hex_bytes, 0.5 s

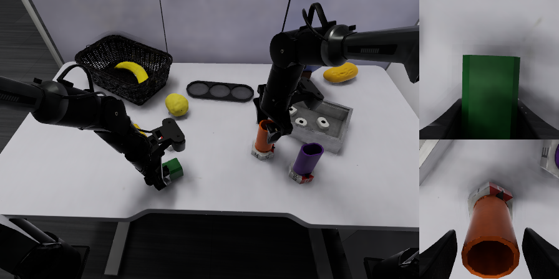R 137 447 397, -2 100 0, 24 0 -97, 58. L -120 513 312, 22 97 12, 49 -1 -87, 39. Camera 536, -1 77 63, 100 1 0

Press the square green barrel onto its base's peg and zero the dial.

7DD7FC65A8527587A16768CD79765A8A48A9821FFF
